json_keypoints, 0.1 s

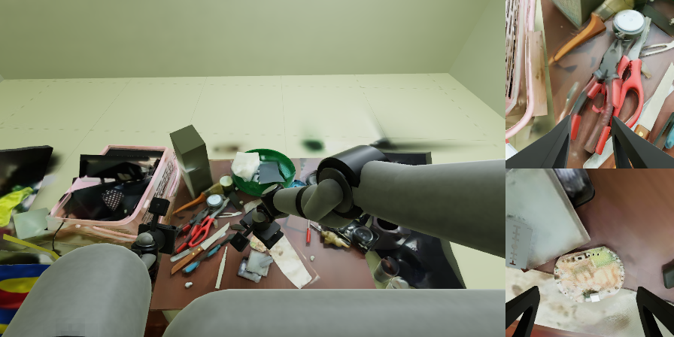R 458 35 32, -1 0 -100, 71 71 -1, 82. L 444 303 106, 70 -14 -70, -20 -98 0, 34. Base. Camera 64 58 770, 69 0 -72, 0 -100 0
{"right": {"points": [459.8, 34.9, 151.8, 422.1, -1.3, 32.4, 494.2, 70.8, 31.3]}, "left": {"points": [360.1, 320.5, 189.9, 439.0, 277.1, 106.1, 449.8, 329.8, 106.3]}, "base": [0.0, 0.0, 0.000]}

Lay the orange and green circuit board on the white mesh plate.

{"right": {"points": [458.6, 39.5, 148.8, 420.5, 2.1, 29.6, 492.8, 75.7, 28.1]}, "left": {"points": [360.0, 320.7, 190.1, 438.8, 277.0, 106.3, 449.7, 330.3, 106.4]}, "base": [0.0, 0.0, -0.001]}
